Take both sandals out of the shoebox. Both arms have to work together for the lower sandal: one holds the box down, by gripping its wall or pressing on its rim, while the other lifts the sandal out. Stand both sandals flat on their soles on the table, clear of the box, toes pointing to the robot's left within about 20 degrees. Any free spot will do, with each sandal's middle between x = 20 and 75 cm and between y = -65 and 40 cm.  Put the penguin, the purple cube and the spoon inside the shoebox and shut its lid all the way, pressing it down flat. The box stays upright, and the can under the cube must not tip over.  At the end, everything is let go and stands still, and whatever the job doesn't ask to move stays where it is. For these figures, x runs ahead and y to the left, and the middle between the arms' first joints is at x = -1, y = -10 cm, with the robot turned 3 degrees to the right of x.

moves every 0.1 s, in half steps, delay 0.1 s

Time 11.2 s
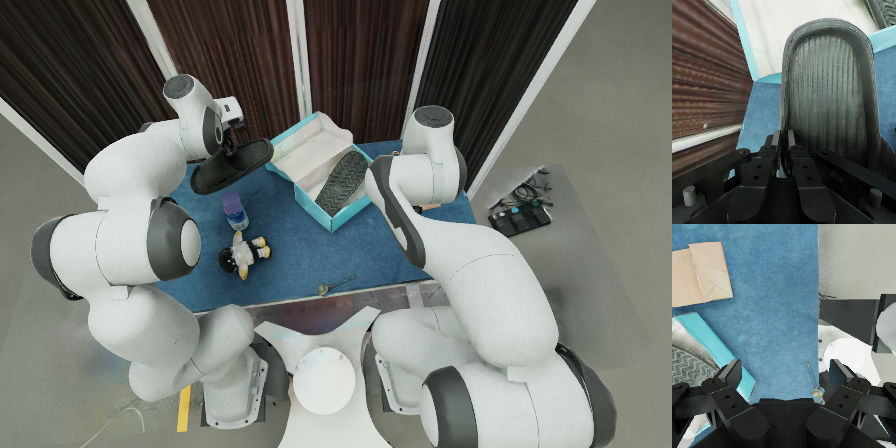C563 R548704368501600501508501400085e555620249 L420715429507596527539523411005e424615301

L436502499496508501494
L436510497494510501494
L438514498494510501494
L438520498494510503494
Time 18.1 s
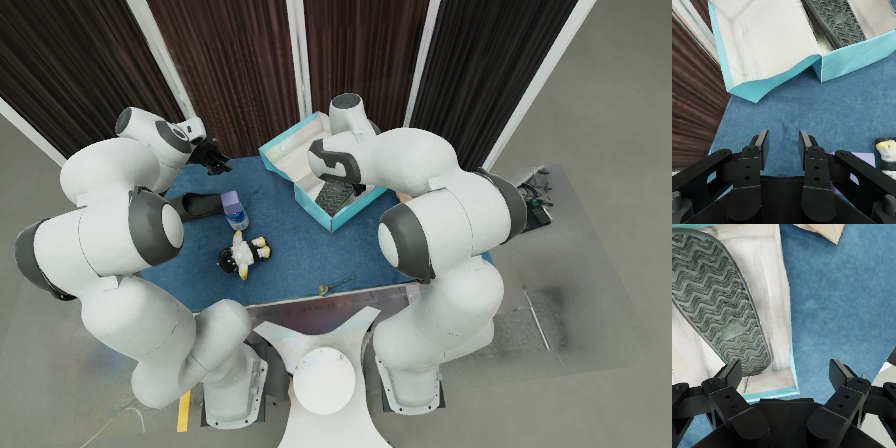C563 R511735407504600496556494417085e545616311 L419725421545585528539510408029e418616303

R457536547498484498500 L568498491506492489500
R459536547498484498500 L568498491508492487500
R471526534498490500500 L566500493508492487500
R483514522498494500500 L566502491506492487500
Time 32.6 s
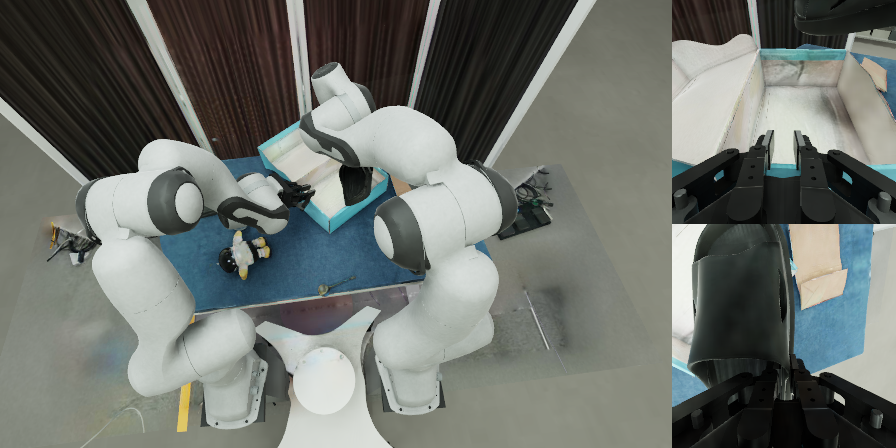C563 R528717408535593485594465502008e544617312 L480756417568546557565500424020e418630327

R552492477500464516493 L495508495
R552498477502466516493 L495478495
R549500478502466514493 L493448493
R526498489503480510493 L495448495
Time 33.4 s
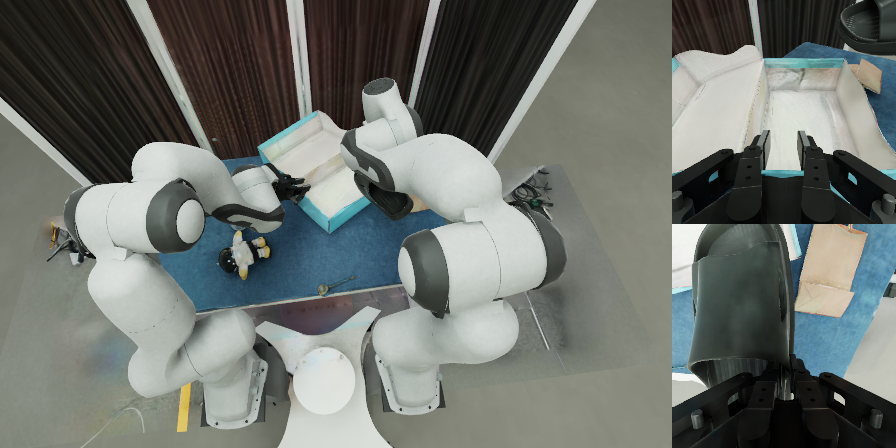C563 R549718398522597495588483545008e552612292 L475741416564554554564502423027e424621313

R523512491502474512493 L466448485485510522511
R519514495501478510493 L465450491487508518509
R521518497501476510493 L462454485485508520512
R516524498500472512493 L454464480482510526511
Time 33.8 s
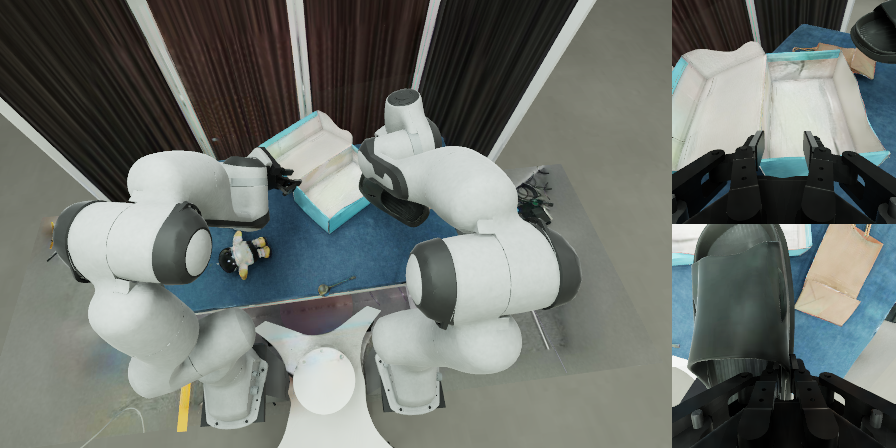C563 R554721396516599497580489559008e554611288 L469733414559567546559504419038e430615302

R514522498503480510493 L457464486487506520511
R514530498503476510493 L458472484487506518511
R512540500500468514493 L446486479485510524507
R518558498500466516493 L430484480480510530512
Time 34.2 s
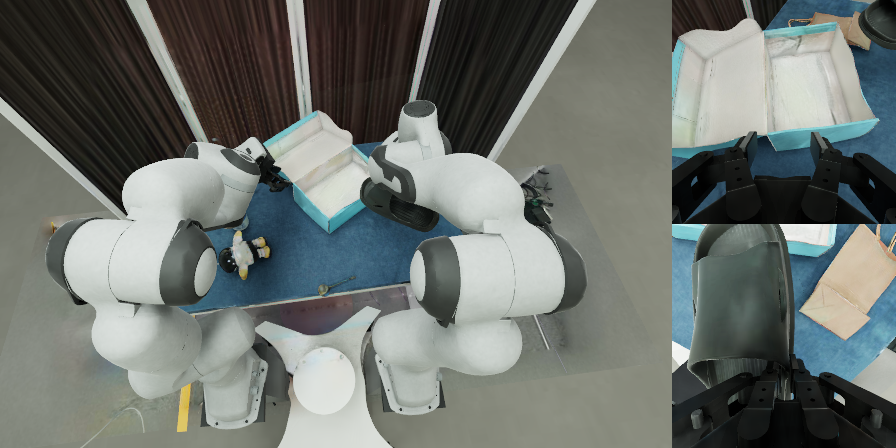C563 R558728393509600498567495574008e555611289 L459728411549579536554505416054e433613294

R518562502500464516493 L430486478482508526507
R510558503500464514493 L433496477482508526512
R512558502500466516493 L433498477484508526507
R516560502502466516493 L432496481484508528511
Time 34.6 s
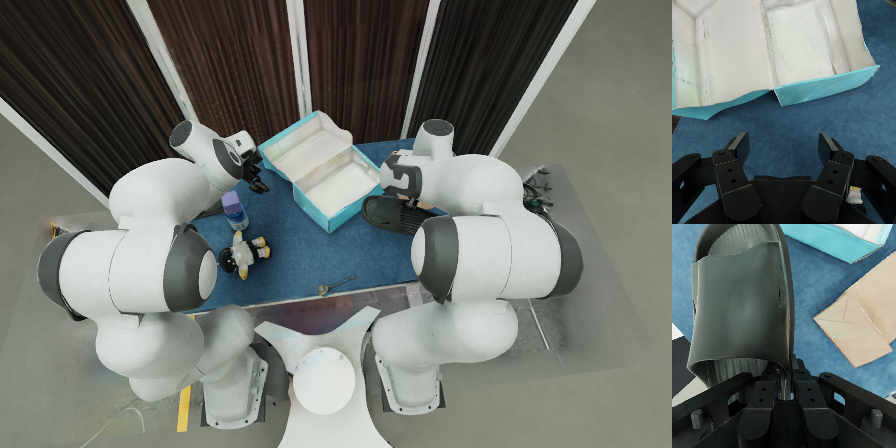C563 R563743390498600496541504591008e556613297 L443727406532592521546504411071e433613291

R516560502500466516493 L432498481484508526506
R507540507501476510493 L434504479482506526505
R502520512501488506493 L440508482485506524500
R498502514504494503493 L461508491492504517500
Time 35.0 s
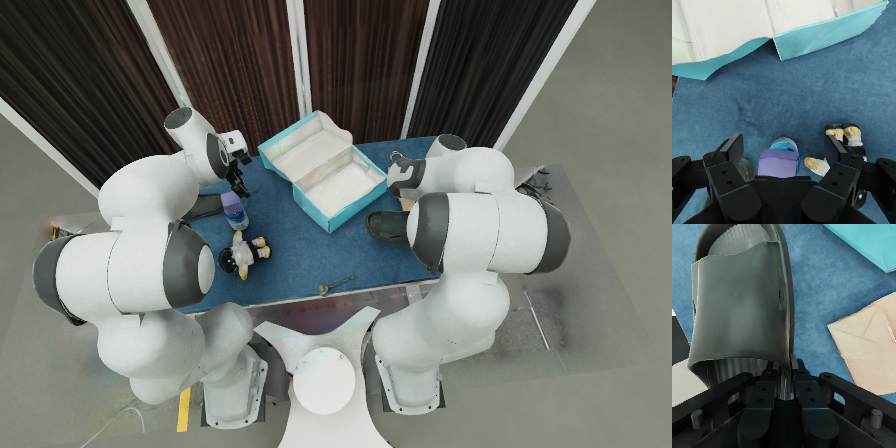C563 R566753389490599494524508597008e556614305 L430728402518598511541503409077e432613291

R501508508502492502493 L476504495495502509500
R503518506501490504493 L479502493495502509500
R505522509501488506493 L477504493494502511500
R507520511501488504493 L476504495495502509500
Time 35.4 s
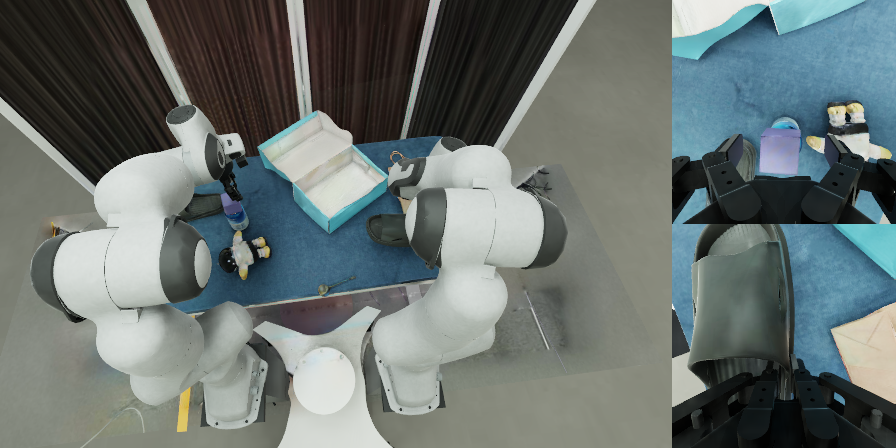C563 R567756388488599493517509598008e556615308 L425730401510599506538502407077e431613292

R502508512502494502493 L486500496497500506500
R499506510502496502493 L486500498497500506500
R501508510502494502493 L486500496497502508500
R503512508501492504493 L484502496495500507500
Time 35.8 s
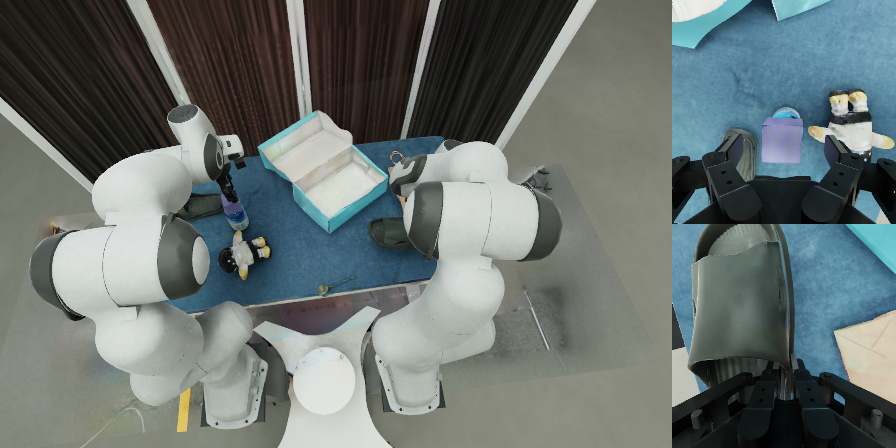C563 R568759388486599492511509599008e556616311 L422731400506600504536501407077e430613293

R500506512 L484500496495500505500
R496498514 L484500496497502506500
R494496511 L484500496497502508500
R497496510 L488500496497500506500
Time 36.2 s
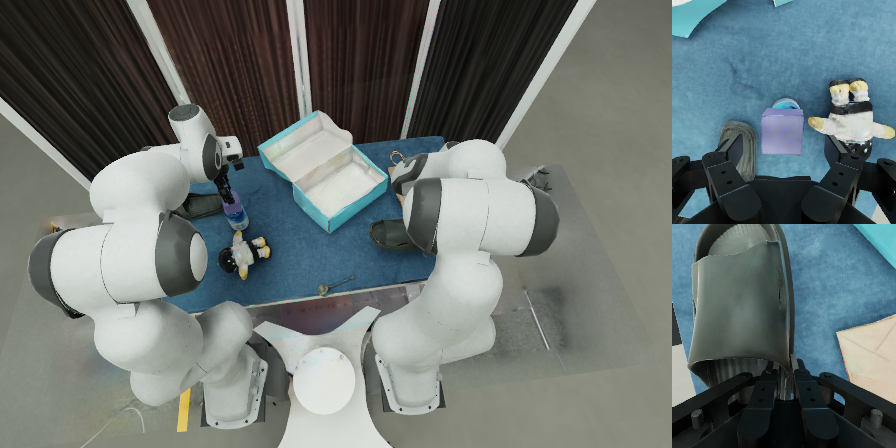C563 R568761388485599492507510599008e556617313 L419732399502600501535500406077e429613294

R499496510 L494498499
R496496512 L498496500
R497498508 L498496500
hold
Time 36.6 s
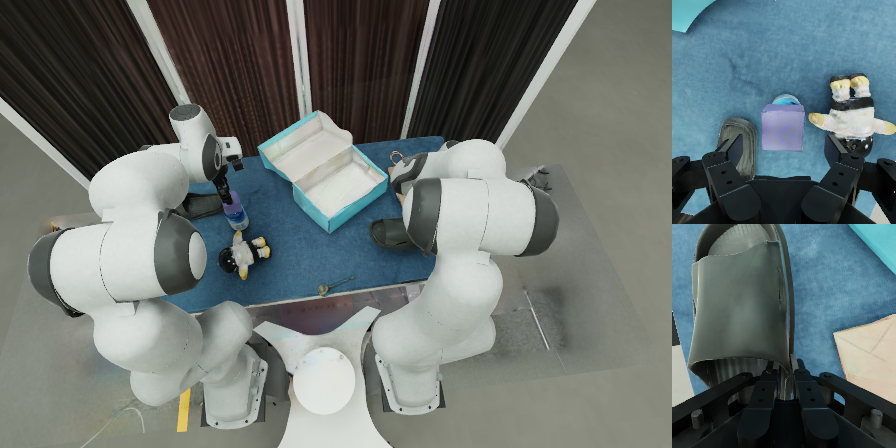C563 R568760389485599492507509599008e556617313 L418732399501600500535500406077e429613294

hold
hold
hold
hold
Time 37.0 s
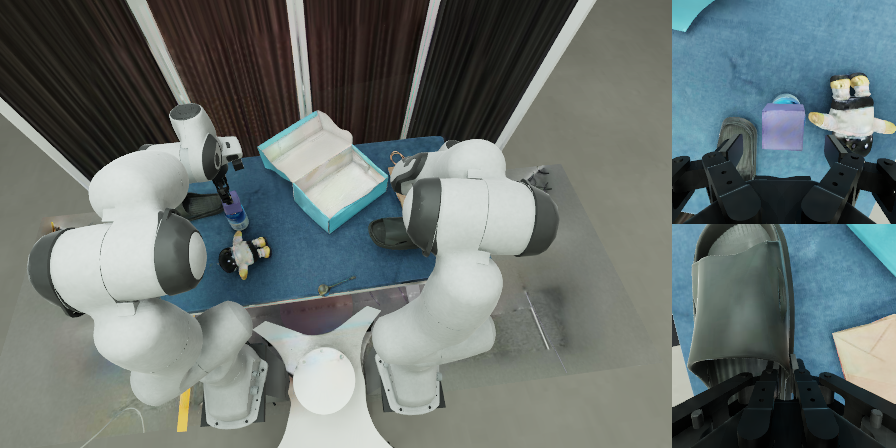C563 R568760389485599492508509599008e556617313 L418732399501600500535500406077e429613294

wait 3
R500510500
R500522500
R500528500
R500526502500498500493
R500520502
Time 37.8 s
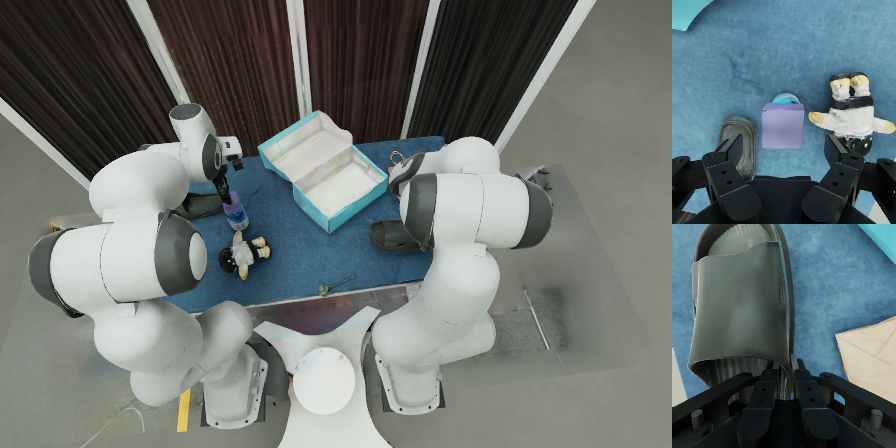C563 R568765389485599492507509599008e555618317 L418731399500600500535500406077e429613294

R502520500
R502520500500498500493
R500516500
R500514502
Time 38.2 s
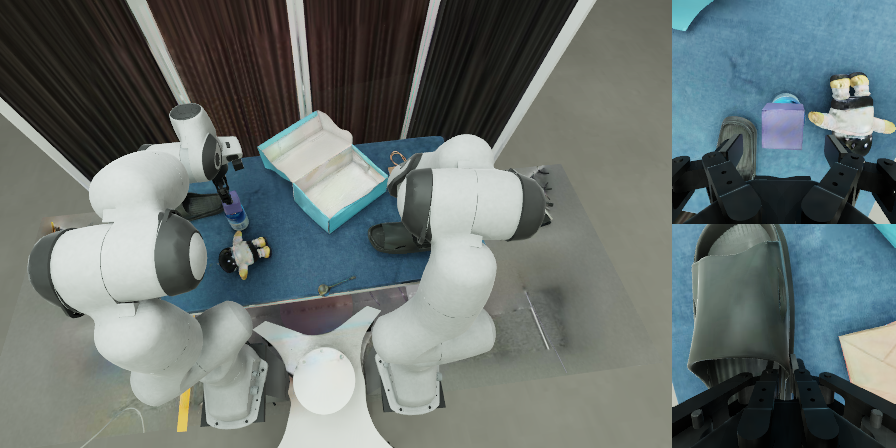C563 R568769389485599492506509599008e555620321 L418731399500600500535500406077e429613294

R500512500e517504506
R502514500e521504507
R504514499
R500508498
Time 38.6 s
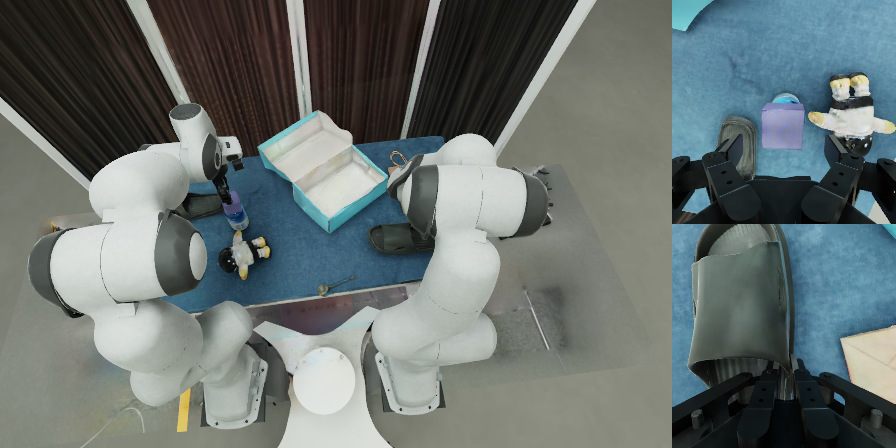C563 R568772389485599492506509599008e557621323 L418731399500600500535500406077e429613294

R496502501500498498525
R500496502500498500525
R502498498500500500523
R503498496500500500514
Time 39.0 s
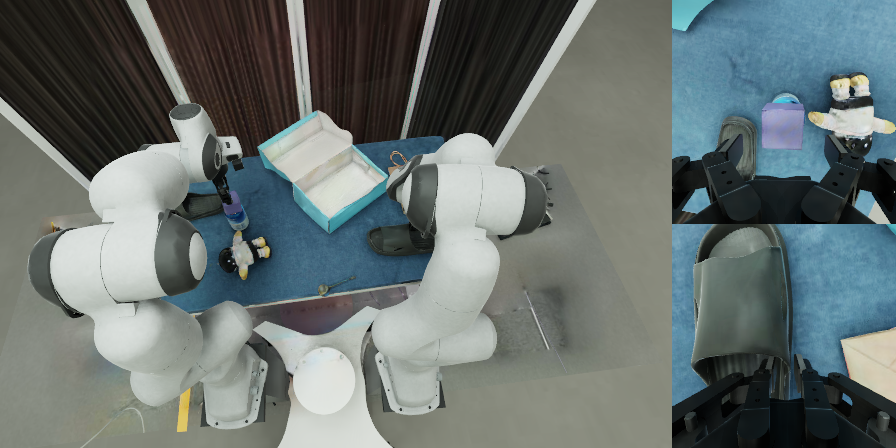C563 R567773390485599492505509599024e557621323 L418731399500600500535500406077e429613294

R503498496500500500505
hold
hold
hold
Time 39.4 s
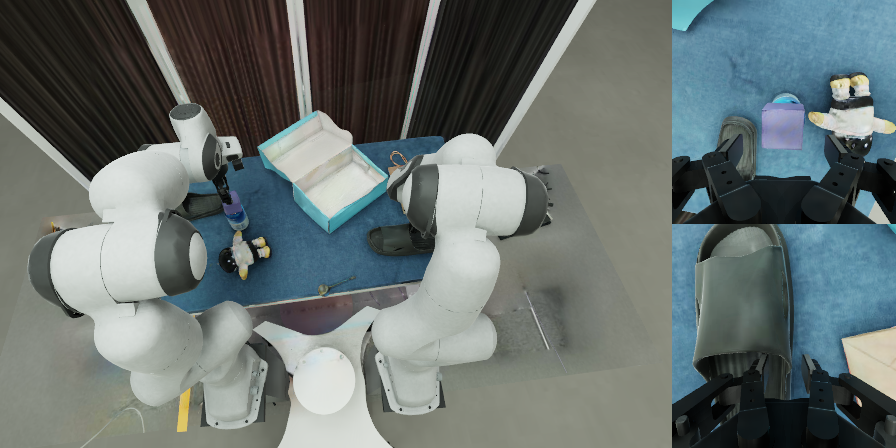C563 R568772389485599492505509599034e557621323 L418731399500600500535500406077e429613295

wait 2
L500522500500504500500
L498542502500506500500
L499540504
L499524506
L498514502
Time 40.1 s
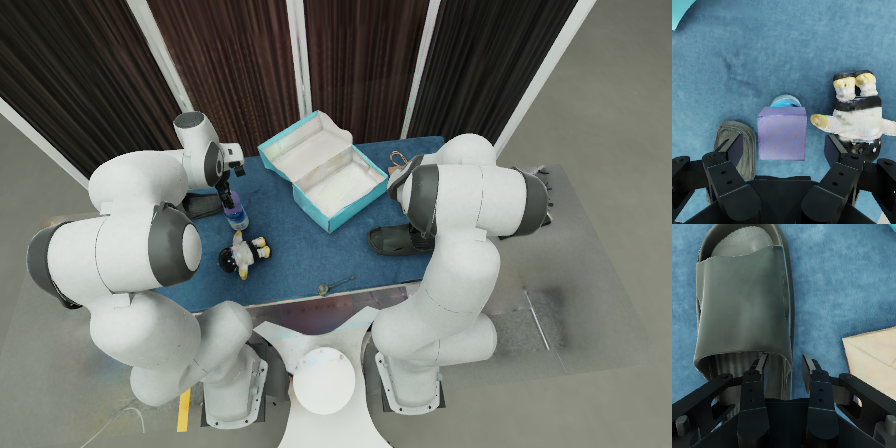C563 R568772389485599492505509599034e557621323 L418738399500600500533500406077e426614298

L500522500
L502528502
L499522504
L500518502
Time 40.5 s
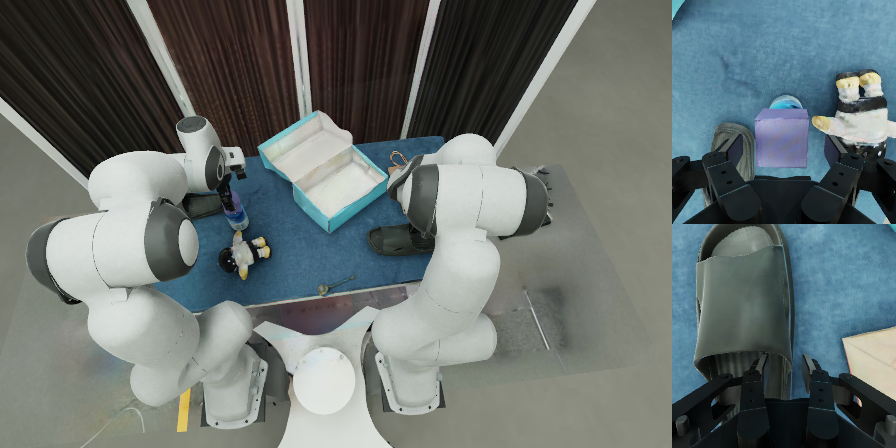C563 R568772389485599492505509599034e557621323 L418742399500600500533500406077e424615300

L500516502
L502516502
L500516502
L500516502
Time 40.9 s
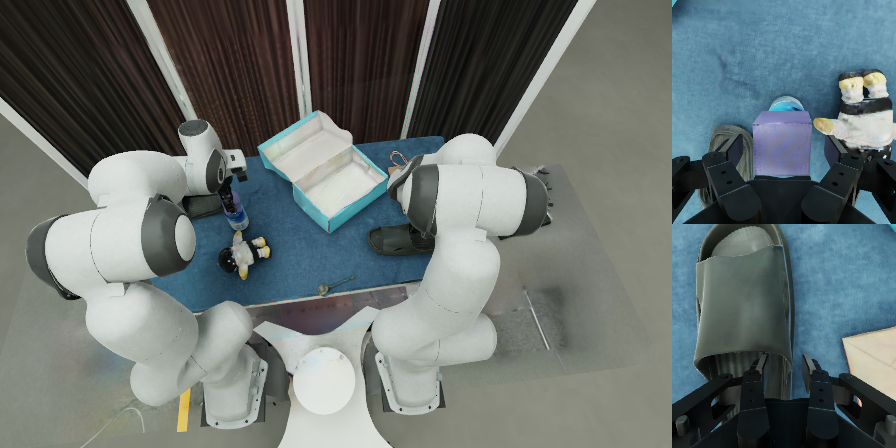C563 R568772389485599492505509599034e557621323 L418745399500600500533500406077e423616302

L500510502500502500460
L502504502500502500460
L500500502500500500460
L500500500500500500460
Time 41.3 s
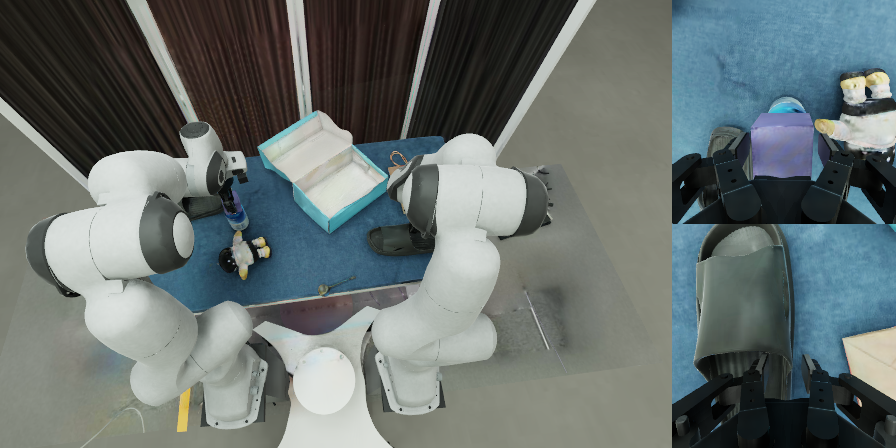C563 R568772389485599492505509599034e557621323 L418746399500600500532500405057e422616303

L500500500500500500460
L500500500500500500460
L500500500500500500460
L500500500500500500460
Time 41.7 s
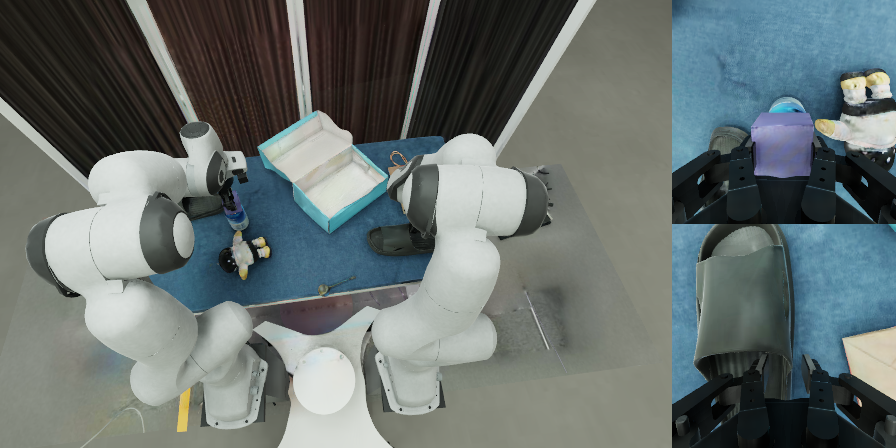C563 R568772389485599492505509599034e557621323 L418746399500600500533500405043e422616303

L500500500500500500460
R506476503 L500484500
R511452506 L500468500
R523414507 L512426502500498500490
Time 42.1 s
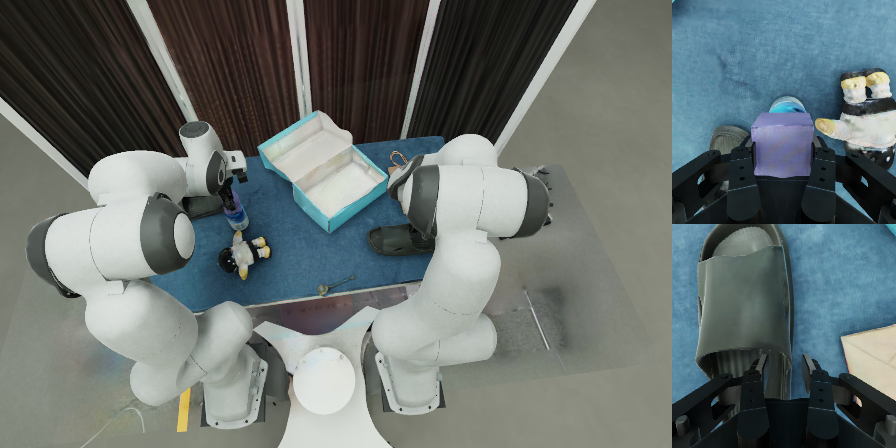C563 R569768390485599492505509599034e558619318 L417743399500600500533500405043e424615300

R527398506500504498500 L524396503498494500490
R534400501501514496515 L542390504498492500490
R535412495499522494515 L550404505498490498490
R538432489499526490532 L555446508500490498490
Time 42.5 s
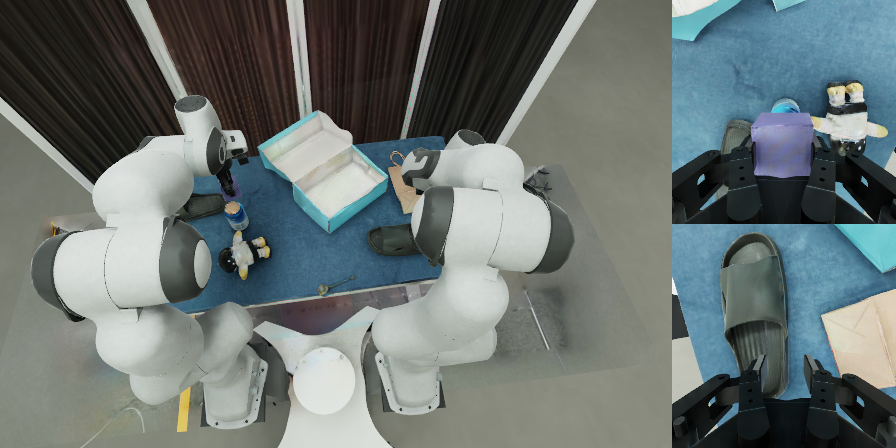C563 R576747390487599494515508599047e558614303 L425722400500600500538500407043e432613291

R536440487502530488523 L553468509500492500490
R524460489503522492521 L540488505
R524460487501522494522 L539494507498496500490
R532452488501528492513 L547498508498494500490
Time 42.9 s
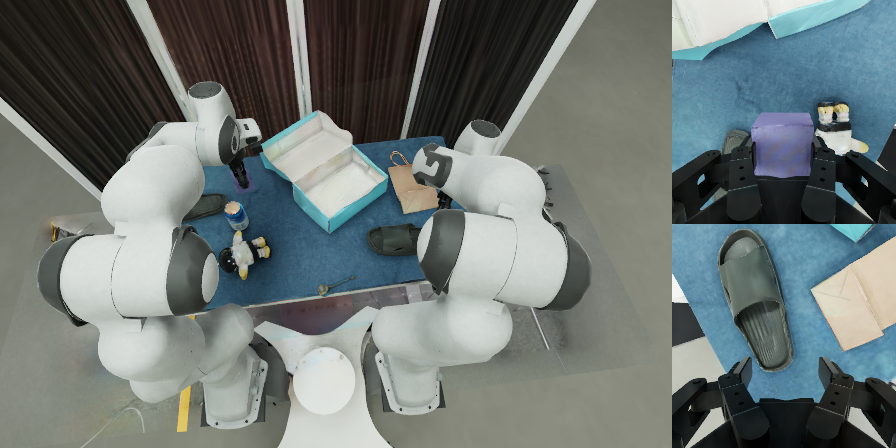C563 R582737388492600497534505594073e558612292 L434718402500600500542500409043e434613290

R528454490501522492505 L547500510
R524452489501522492507 L545500508500494500490
R528454490501528490507 L543500510500492500490
R525458491501522492507 L545502510
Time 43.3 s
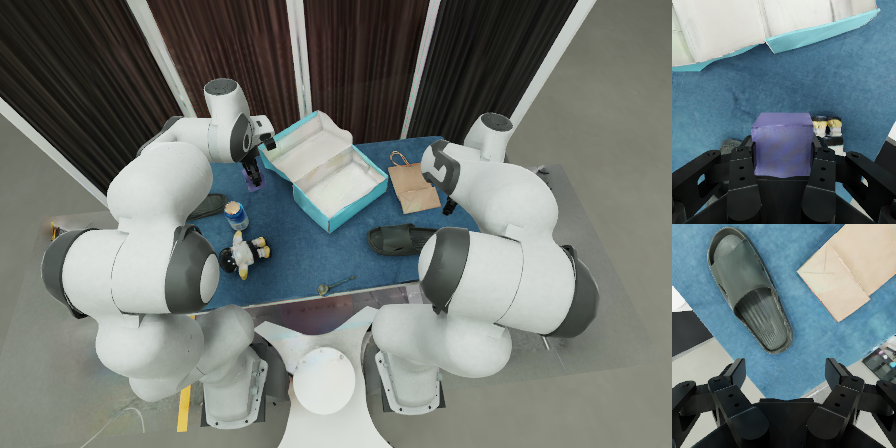C563 R588728386498600499550502587081e557611285 L443718403501600500545500411043e434613291

R509478493500508498500 L551500511500496502490
R498502502 L555500512500492500490
R497506506 L571500514500492500490
R499502504 L571502514500494500490
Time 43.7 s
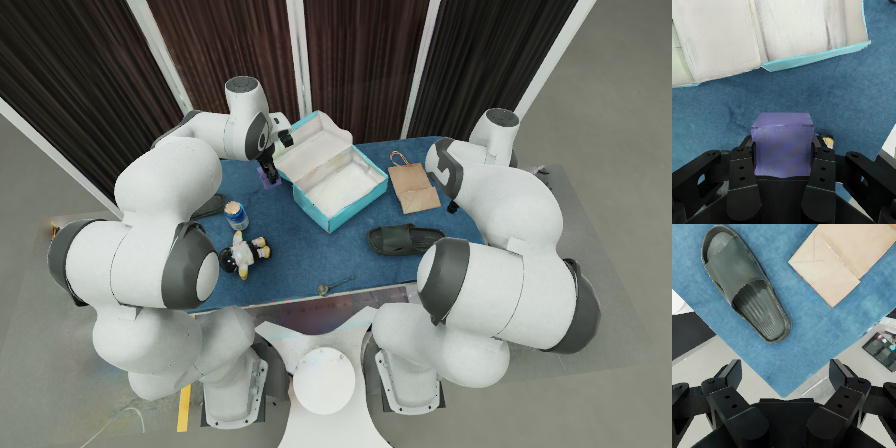C563 R591724384500600499555501583085e556611281 L455718405501600501549500413043e434613294

R499500504 L565500515498494502490
L567500515498492500490
L569500515500492500490
L567504513500494500490
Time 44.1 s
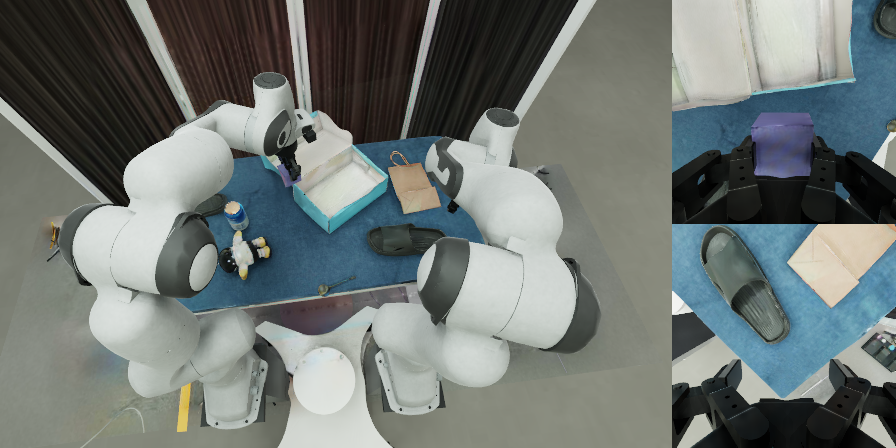C563 R591724385500600500555500583085e556611282 L471718408501600500554500416043e433615302

L563516513500492502490
L563526515500492500490
L553544513500492500490
L543552512500492500490
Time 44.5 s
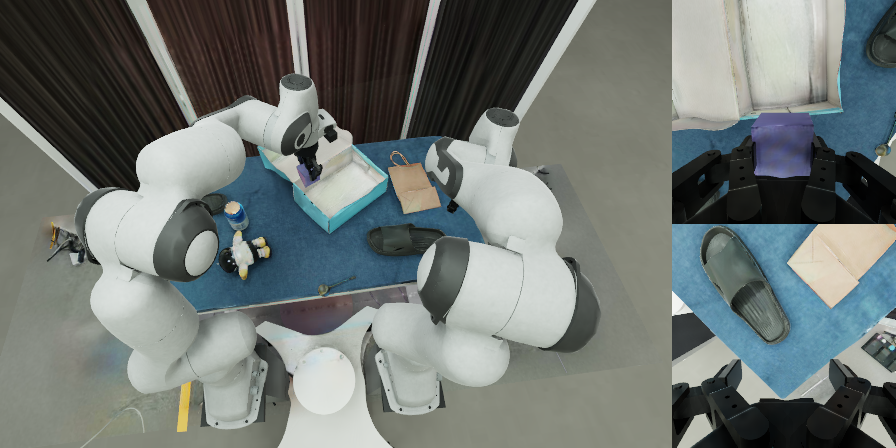C563 R590724385500600500555500583085e556611282 L483722409500600500558500418043e432618309

L529562510500492500490
L523562509500492500490
L515566506502494500490
L515566506502494500490
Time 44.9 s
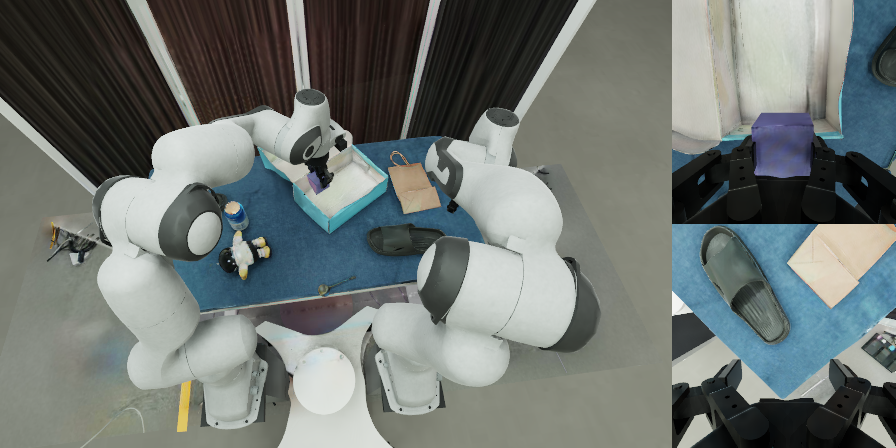C563 R590724385500600500555500583085e556611282 L489736411500600500562499422043e431624319

L513568506
L509568505
L505568507
L501568504
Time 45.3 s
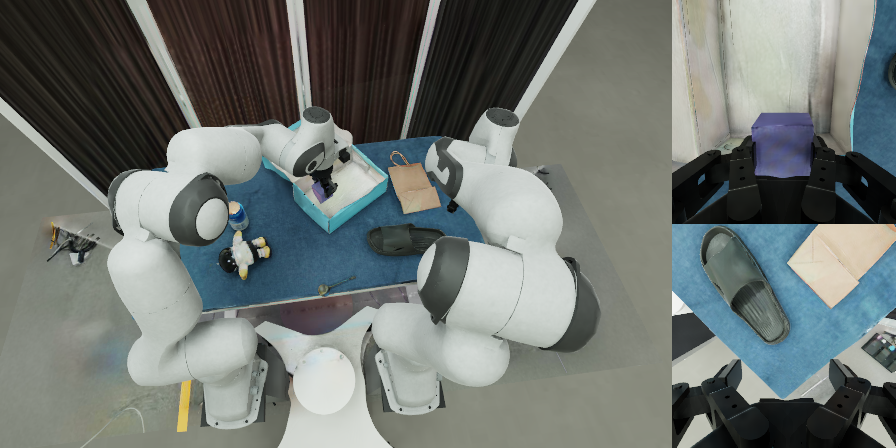C563 R590724385500600500555500583085e556611282 L491751411500600500564500423043e432629327

L501566504
L502560502
L501540504
L501524504
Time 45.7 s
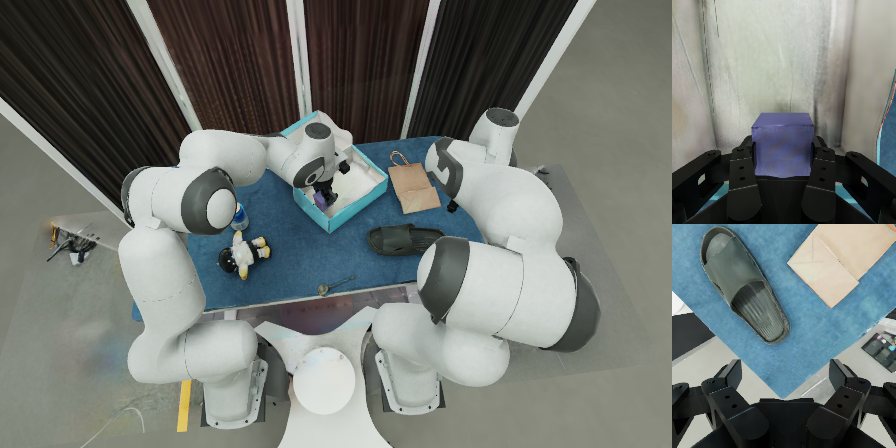C563 R590724385500600500555500583085e556611282 L491764411500600500564499423042e433634333

L501518506
L502524502
L502526502
L501522504
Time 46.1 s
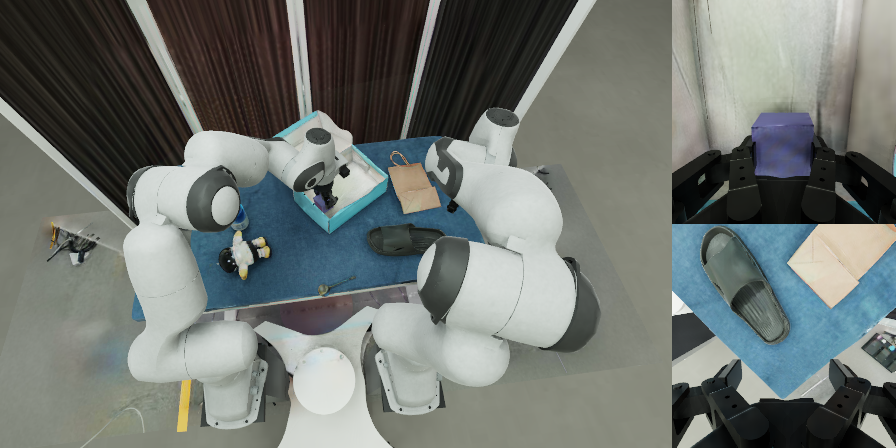C563 R590724385500600500555500583085e556611282 L491768411500600500564500423042e433636335

L501516504
L501516504
L501514504
L502514502
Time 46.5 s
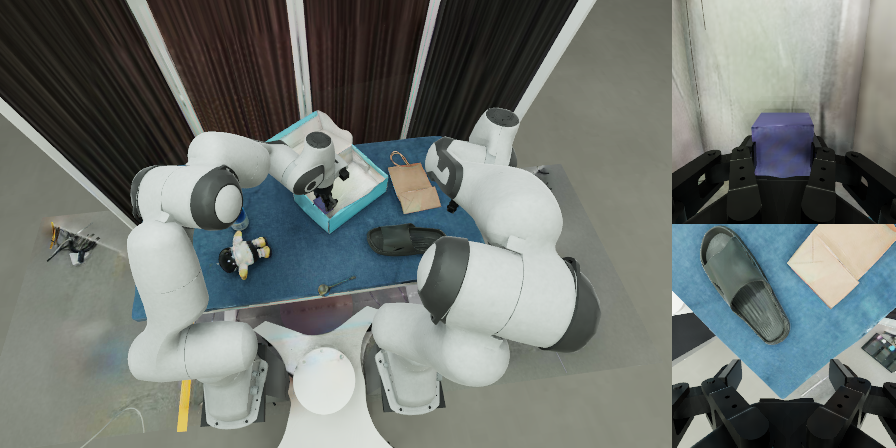C563 R590724385500600500555500583085e556611282 L491771411500600500564500423042e434638337

L504514503
L502510502
L501504504500498500522
L501500504500498500522
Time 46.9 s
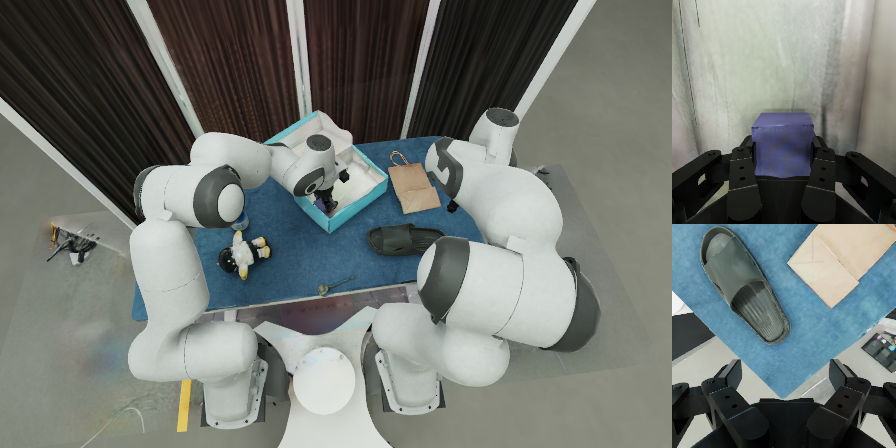C563 R590724385500600500555500583085e556611282 L491773411500600500564500423042e434639337

L502500502500500500522
L502502500500500500517
L500502502500500500508
L500500502
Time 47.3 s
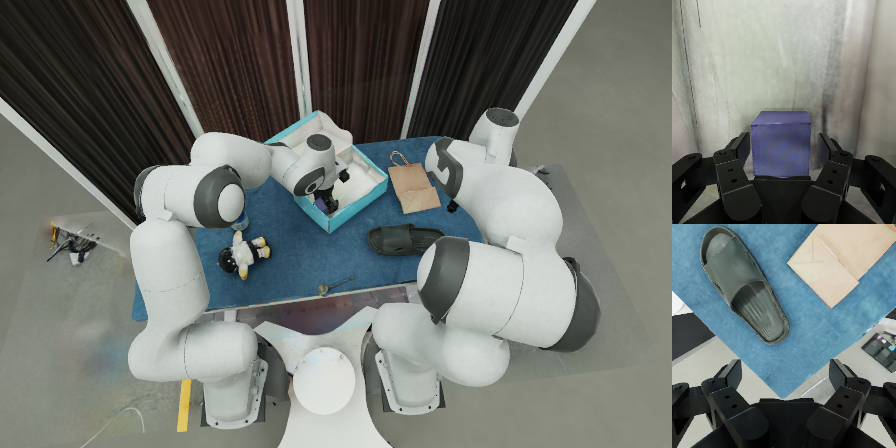C563 R590724385500600500555500583085e556611282 L491773411500600500564500423065e434639338

hold
hold
hold
L502474500
L500448500
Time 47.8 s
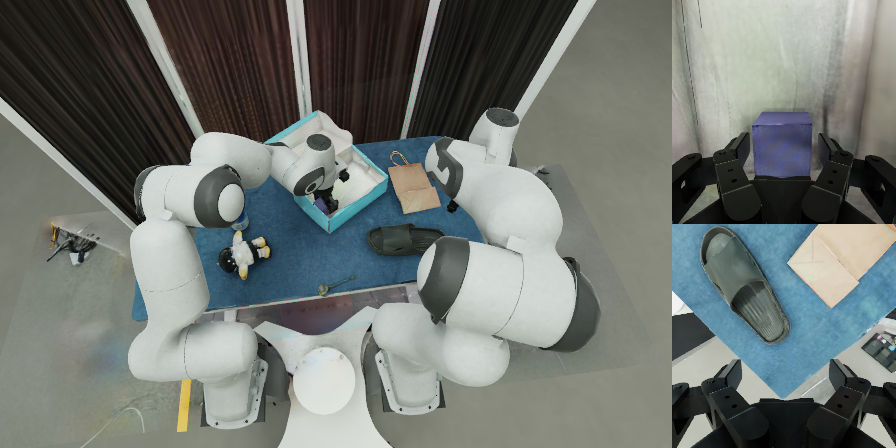C563 R590724385500600500555500583085e556611282 L491772412500600500564500423065e434637336

L498406498
L497388494
L502404470498502500500
L507430448498506500500
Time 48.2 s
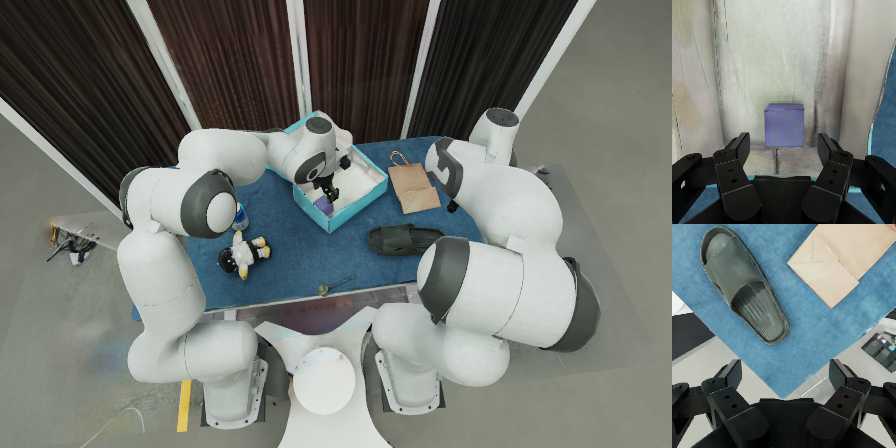C563 R590724385500600500555500583085e557611282 L492754411500600501564501423065e434630328

L511470431498508498490
L511488431500508498490
L511500431500508498488
L514500429500508500495
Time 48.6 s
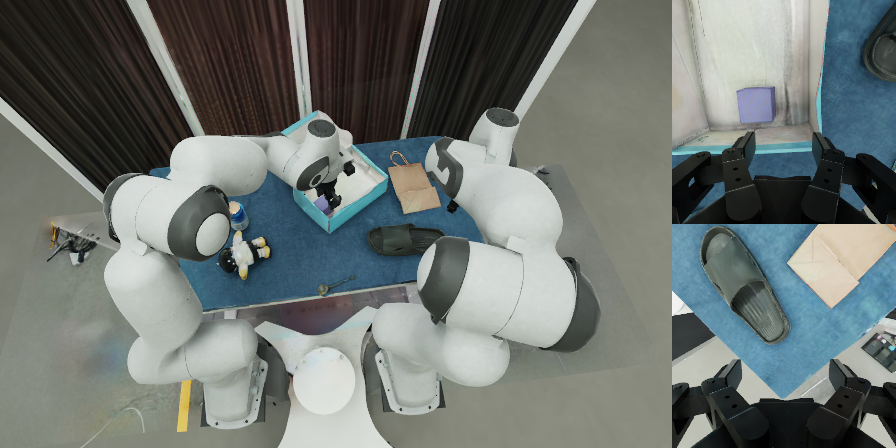C563 R590724385500600500555500583085e557611282 L494748398500600500559500420054e435622317

L512496429500508500491
L511496431500508500495
L511498431500506498491
L511500431500506498495
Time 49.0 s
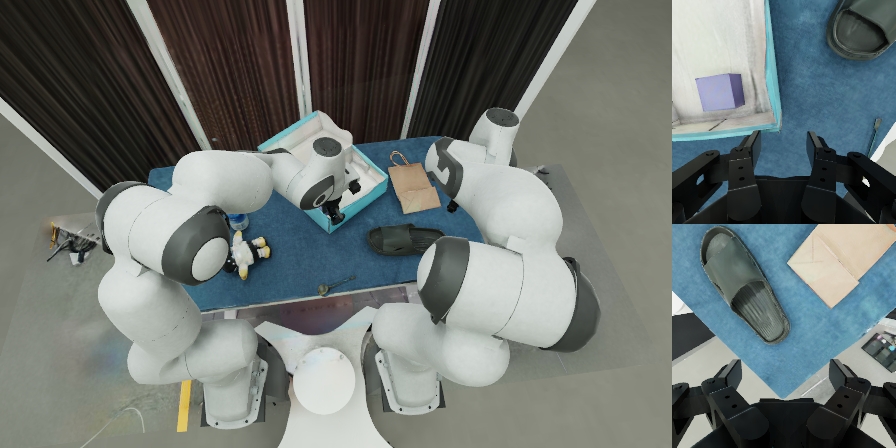C563 R590724385500600500555500583085e557611282 L498747384500600500554500416044e437618308

L511502431500508498489
L511504431500508500494
L513512435502508500494
L513520435502508500500
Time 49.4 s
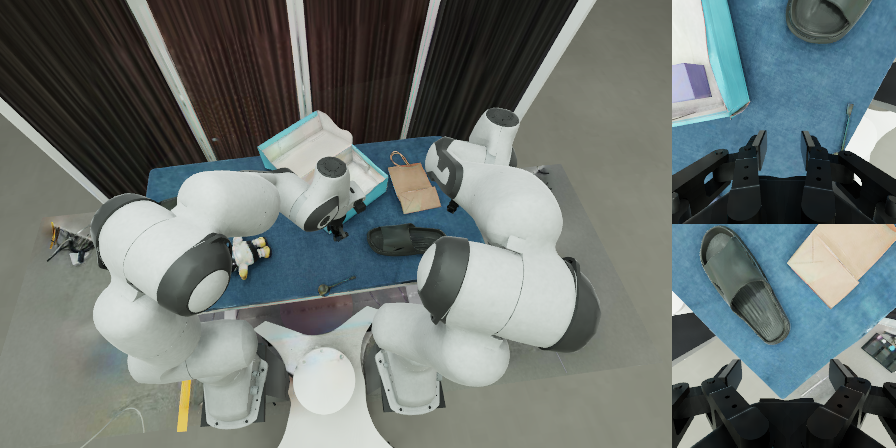C563 R590724385500600500555500583085e557611282 L501749368500600500549500413034e440615298

L511528437500508498500
L508530439500508498500
L510528443500508500500
L509526447500506500500
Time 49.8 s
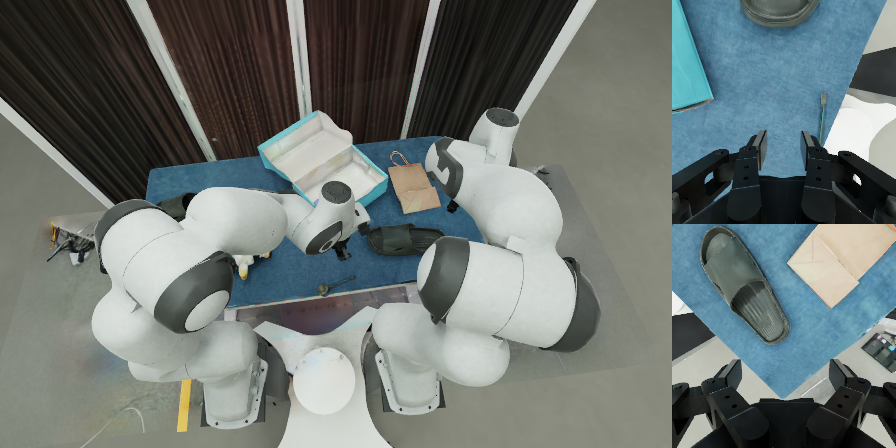C563 R590724385500600500555500583085e557611282 L504755354500600499543499410033e442614294

L507516465
L503512480502502500500
L502510484
L505512480500502500500
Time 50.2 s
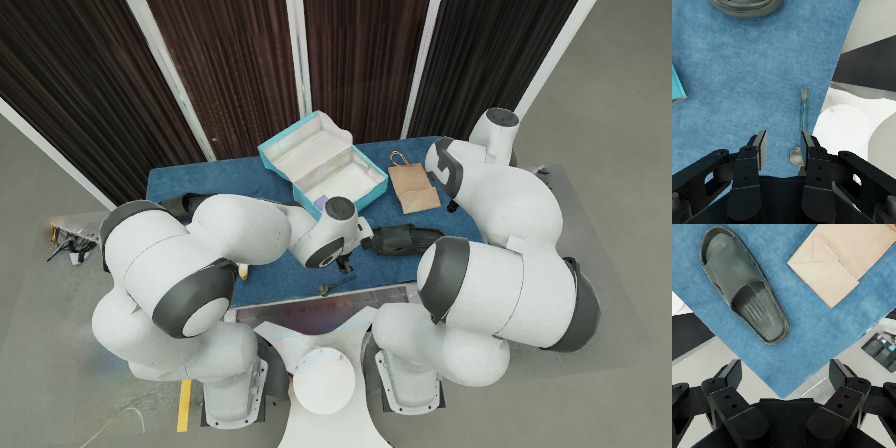C563 R590724385500600500555500583085e557611282 L505758349500600500541500409033e443614293

L503512478
L502510482500502498500
L502508484
L502508484
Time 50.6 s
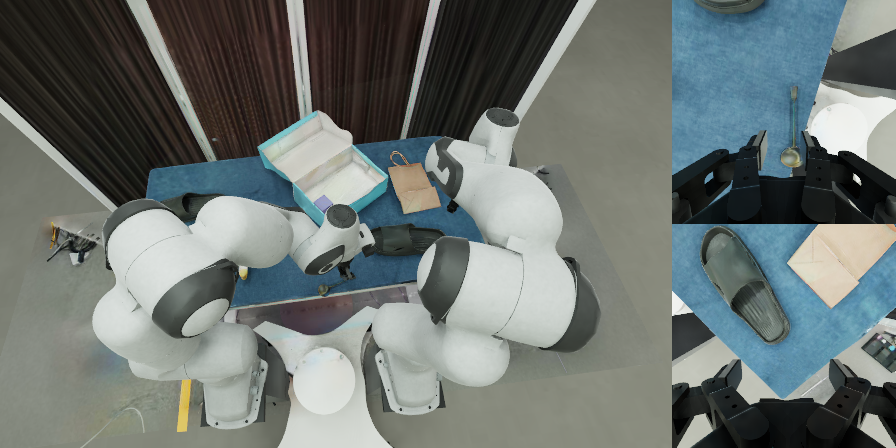C563 R590724385500600500555500583085e557611282 L506760345500600500539500408033e443615293

L502508486500502500500
L502508488
L502508488
L501504492
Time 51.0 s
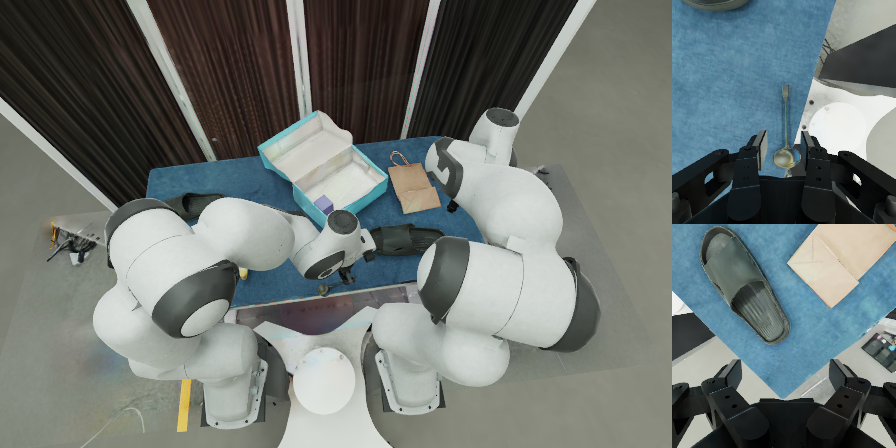C563 R590724385500600500555500583085e557611282 L506761342500600500538500408033e444615294

L501502494
hold
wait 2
L498514500500500500495
L498526502500500500495
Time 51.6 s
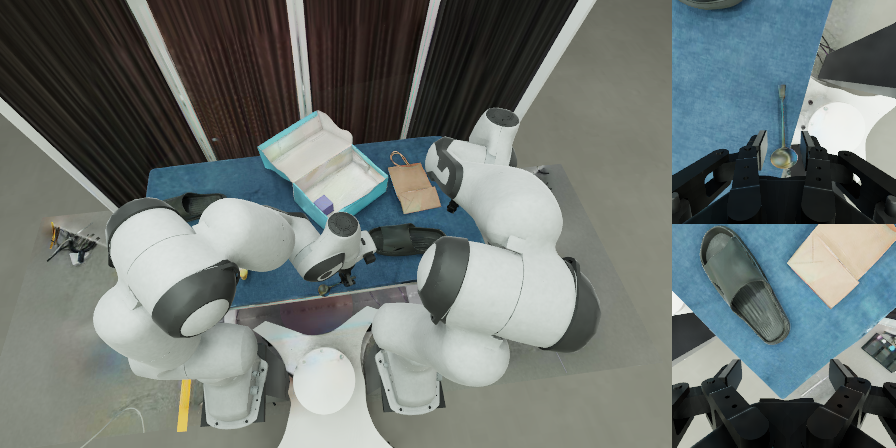C563 R590724385500600500555500583085e557611282 L506762341500600500538500408032e444615295

L500546502500500500494
L499550504
L502546502
L502522502
